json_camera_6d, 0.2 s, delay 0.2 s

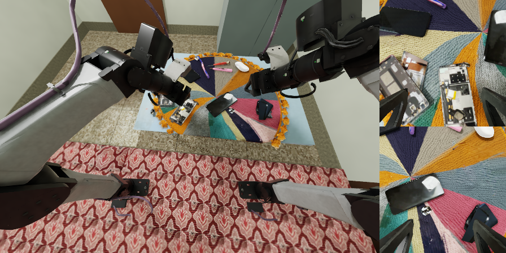R 242 -144 382, -10 -11 99, 97 -24 7, 70. L -42 -144 427, 38 -13 91, 78 58 -24, 86. Camera 459, -2 -36 -93
{"right": {"position": [0.242, -0.144, 0.382], "rotation": [-0.232, -0.964, -0.131, 0.967, -0.243, 0.075], "gripper": 0.070}, "left": {"position": [-0.042, -0.144, 0.427], "rotation": [0.500, -0.802, -0.326, 0.777, 0.582, -0.241], "gripper": 0.086}}

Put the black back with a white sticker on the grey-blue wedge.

{"right": {"position": [0.291, -0.124, 0.362], "rotation": [-0.156, -0.980, -0.127, 0.986, -0.163, 0.043], "gripper": 0.077}, "left": {"position": [0.022, -0.138, 0.427], "rotation": [0.528, -0.745, -0.408, 0.715, 0.649, -0.261], "gripper": 0.086}}
